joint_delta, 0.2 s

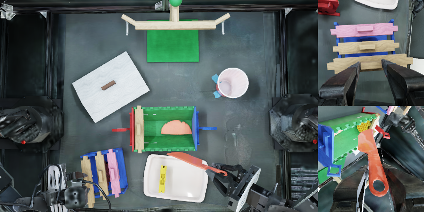R joints 50 -14 38 -67 65 -20, -124 -128 220, 34 79 -51, -36 61 71, 21. L joints -54 -23 38 27 60 -73, -175 239 160, 3 -46 -89, -99 -13 4, 33. Camera 5 0 900, 7 2 -100, -1 -100 -2

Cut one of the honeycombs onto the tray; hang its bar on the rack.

R491502494498499476479 L498506524504489491467
